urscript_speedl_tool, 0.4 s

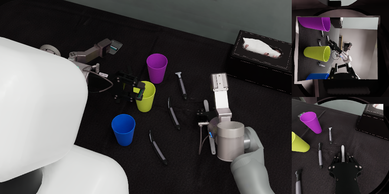R 181 913 631, -3 64 76, 100 0 4, 26. L -20 792 614, 96 13 -24, 15 -99 6, 39. Camera 938, 0 80 60, 100 0 0

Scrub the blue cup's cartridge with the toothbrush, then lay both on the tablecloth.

speedl(in_tool([-0.016, 0.000, 0.014, 0.00, 0.00, 0.00]), a=5) # right
rq_move(255) # right
speedl(in_tool([0.000, 0.000, 0.000, 0.00, 0.00, 0.00]), a=5) # left
rq_move(255) # left
